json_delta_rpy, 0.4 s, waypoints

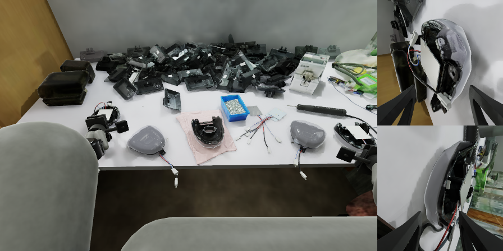R 483 -597 48, 83 -34 -44, 41 -16 90, 41. L 623 420 56, 87 25 -44, -42 -11 -90, 61. Base. Camera 63 59 612, 70 0 -71, 0 -100 0

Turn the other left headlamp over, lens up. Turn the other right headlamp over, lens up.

{"right": {"position": {"x": 9.6, "y": -9.0, "z": -16.9}, "rotation": {"roll": 0.1, "pitch": 0.1, "yaw": 0.1}}, "left": {"position": {"x": 16.0, "y": 3.8, "z": -20.8}, "rotation": {"roll": 0.0, "pitch": 0.3, "yaw": -0.2}, "grip": 0.67}, "base": {"forward": -0.1, "left": 0.0, "turn_left": 0.0}}
